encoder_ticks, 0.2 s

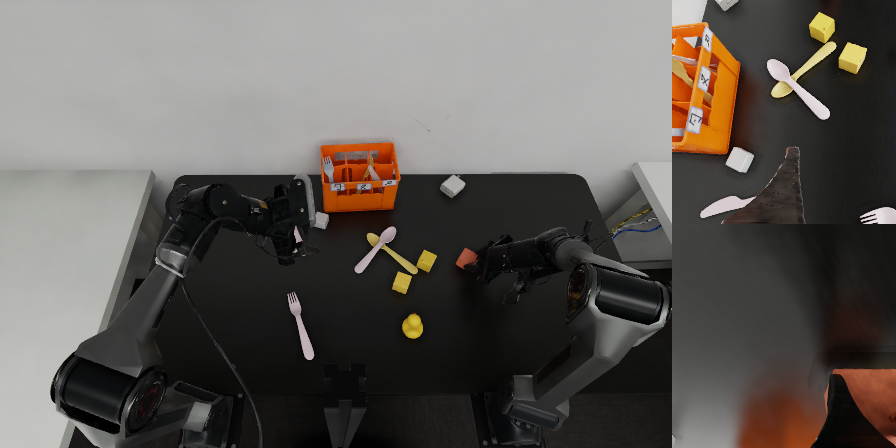R joints -17 102 -48 47 42 72, 328 -291 29, 29 43 -86, -81 59 2, 30. L joints -17 77 -72 -35 63 78, 284 93 258, 25 -60 -76, -97 -10 -24, 69. Camera -97 46 880, 54 0 -84, -1 -100 0
1853,3207,1499,2580,2531,2872,30,1854,2921,1226,1646,2760,2940,69

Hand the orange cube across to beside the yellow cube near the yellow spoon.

1855,3223,1506,2597,2516,2848,0,1854,2921,1226,1646,2760,2940,70
